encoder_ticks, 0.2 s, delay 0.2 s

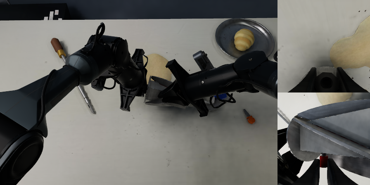R joints 25 111 -65 66 48 1, 359 -50 105, 13 71 -69, -48 -57 -67, 9. L joints -22 124 -95 -17 50 -95, 403 12 68, 15 -31 -94, 94 -25 23, 26. Camera 66 22 640, 49 -1 -87, -1 -100 0
2330,3316,1311,2800,2589,2054,9,1797,3460,966,1858,2614,972,26

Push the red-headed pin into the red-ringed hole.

2328,3317,1316,2812,2557,2033,0,1792,3459,963,1865,2631,970,0
